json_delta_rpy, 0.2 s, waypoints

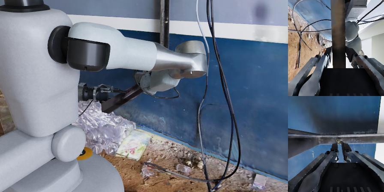R 723 -32 504, 94 33 -1, 1 0 100, 12. L 361 -42 453, 44 -90 0, 0 0 100, 39. Camera -478 -712 955, 75 50 -42, 56 -83 0

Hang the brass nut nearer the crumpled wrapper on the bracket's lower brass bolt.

{"right": {"position": {"x": 10.7, "y": 2.5, "z": -0.3}, "rotation": {"roll": 0.0, "pitch": 0.0, "yaw": -0.1}, "grip": 0.01}, "left": {"rotation": {"roll": -0.1, "pitch": 0.1, "yaw": 0.1}, "grip": 0.29}}
